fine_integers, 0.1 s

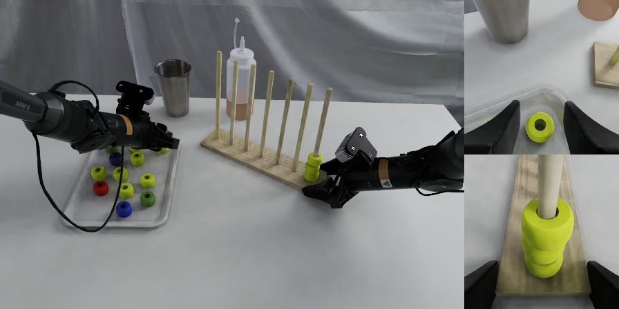R 432 -176 12, 39 72 -58, 87 -49 -2, 71. L 505 160 52, 73 -29 -62, -37 -93 0, 37. Camera -62 -20 513, 74 3 -67, 5 -100 2
43188,-17600,1169,-21077,-12116,-10770,7105,50464,16006,5221,26406,-5054,12705,3707

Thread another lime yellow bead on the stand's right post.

43192,-17612,1169,-21077,-12115,-10770,6268,50647,16013,4806,26417,-5034,12683,3854
